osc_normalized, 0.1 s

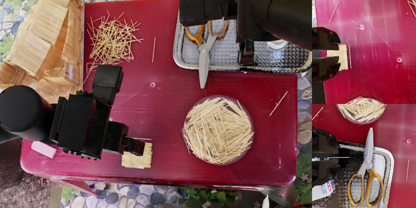R 512 -133 37, -1 16 -99, 100 10 0, 15. L 289 110 30, 1 0 -100, -12 -99 -1, 15. Camera 151 -197 875, 26 27 -93, 8 -96 -26

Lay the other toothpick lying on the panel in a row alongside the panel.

[0.000, 0.000, 0.000, 0.000, 0.000, 0.000, 0.65, -0.004, 0.006, -0.001, 0.000, -0.006, 0.114, 0.64]
